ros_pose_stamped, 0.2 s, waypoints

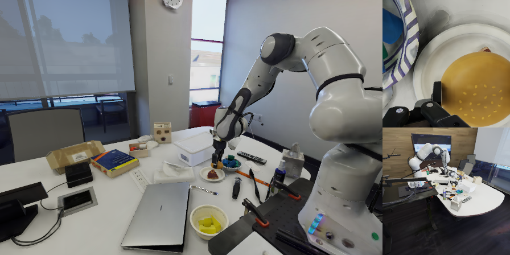R 567 -124 84, 3 -1 -100, -44 90 -2, 72. Camera -87 580 657, 74 -57 -35, -60 -80 3
pose: {position: {x: 0.5667, y: -0.1237, z: 0.0844}, orientation: {x: -0.224, y: 0.974, z: -0.005, w: 0.013}}
gripper: {position: 0.0715}

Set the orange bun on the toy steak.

pose: {position: {x: 0.5757, y: -0.1117, z: 0.0444}, orientation: {x: -0.204, y: 0.979, z: 0.001, w: -0.001}}
gripper: {position: 0.0310}
